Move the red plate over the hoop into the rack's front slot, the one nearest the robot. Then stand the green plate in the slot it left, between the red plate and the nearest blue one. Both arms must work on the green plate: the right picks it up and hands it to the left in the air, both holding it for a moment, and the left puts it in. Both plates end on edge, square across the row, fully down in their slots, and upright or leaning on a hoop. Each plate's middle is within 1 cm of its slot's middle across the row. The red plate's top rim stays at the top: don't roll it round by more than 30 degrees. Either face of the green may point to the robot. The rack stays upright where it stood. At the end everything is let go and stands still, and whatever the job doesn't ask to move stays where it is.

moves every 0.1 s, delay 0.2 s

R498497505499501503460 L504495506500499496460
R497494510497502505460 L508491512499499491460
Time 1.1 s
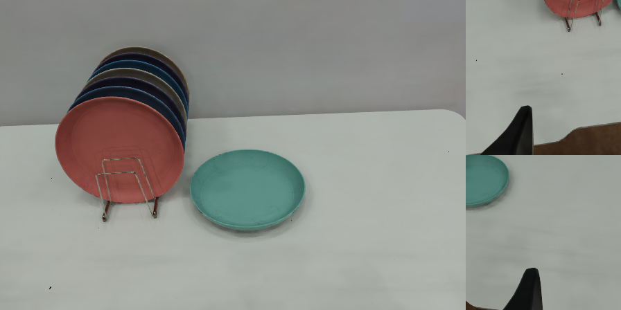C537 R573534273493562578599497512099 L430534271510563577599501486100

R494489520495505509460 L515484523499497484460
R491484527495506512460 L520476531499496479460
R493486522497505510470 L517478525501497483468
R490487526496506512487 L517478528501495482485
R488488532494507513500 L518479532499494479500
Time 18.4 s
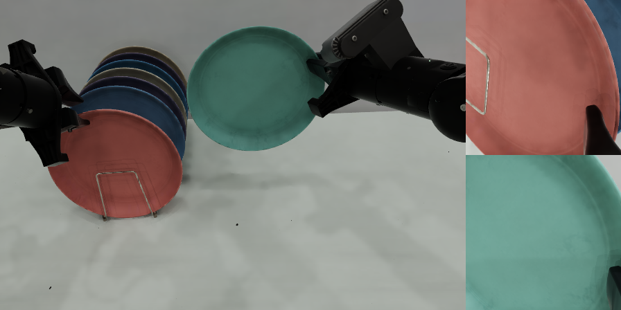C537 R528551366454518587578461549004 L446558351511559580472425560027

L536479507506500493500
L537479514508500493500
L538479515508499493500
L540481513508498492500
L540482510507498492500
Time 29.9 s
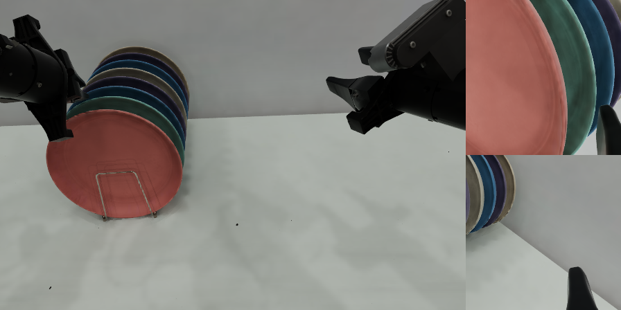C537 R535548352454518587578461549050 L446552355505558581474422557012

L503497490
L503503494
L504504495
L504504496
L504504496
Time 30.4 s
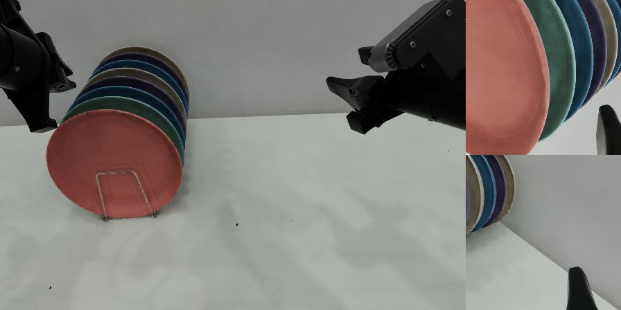C537 R535548352454518587578461549050 L446548352505558581474422557012

L503503497
L501502498
hold
hold
hold
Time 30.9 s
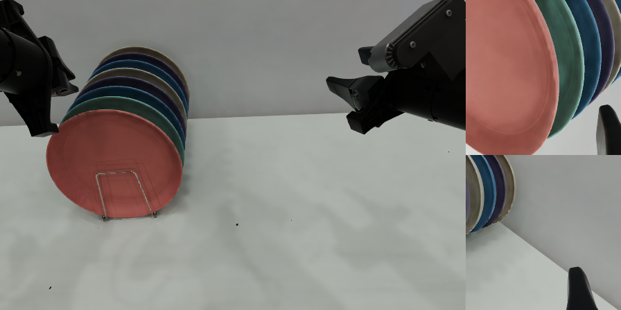C537 R535548352454518587578461549050 L446549351506559580475423558012

hold
hold
hold
hold
hold
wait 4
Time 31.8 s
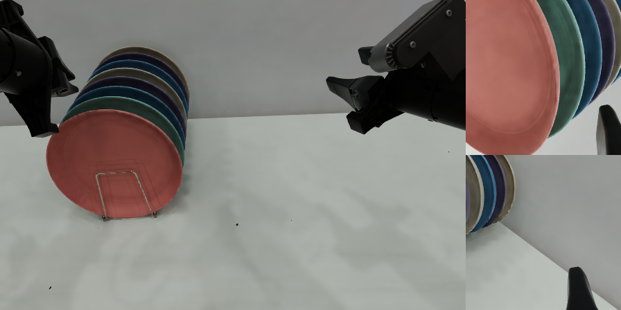C537 R535548352454518587578461549050 L446549351506559580474423558012

hold
hold
hold
hold
hold
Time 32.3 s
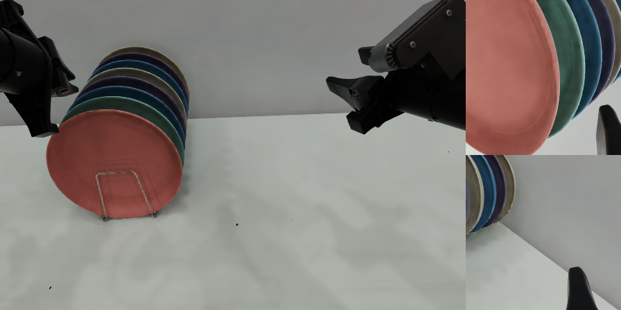C537 R535548352454518587578461549050 L446549351506559580475423558012

done
